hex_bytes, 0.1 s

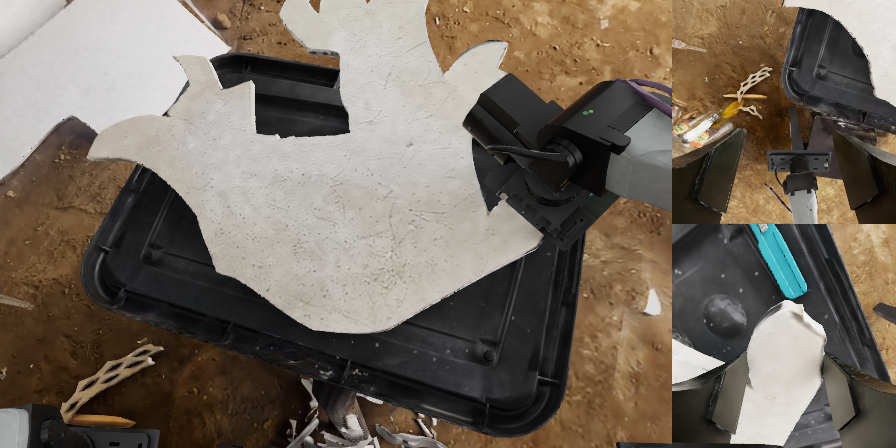R 207 599 304, 30 87 38, 67 9 -74, 70. L -438 407 292, 2 88 47, 100 -1 -3, 87. Camera 709, -7 90 44, 100 8 0

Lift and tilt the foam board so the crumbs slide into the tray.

79383381F7D57BD7F7AA1800800800800800800000
